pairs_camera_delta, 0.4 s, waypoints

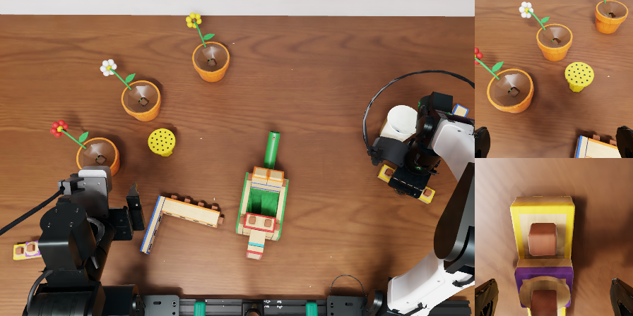R 388 45 910, 12 39 91, 51 -81 28, 75. L -222 57 697, -2 -58 81, 100 -2 1, 82. Camera 901, 0 -34 -94

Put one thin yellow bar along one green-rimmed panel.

R: position x=+6 y=+11 z=+8 rotation rx=-2.7 ry=+1.1 rz=-0.3 grip=+1 | L: position x=+0 y=+0 z=+0 grip=+1
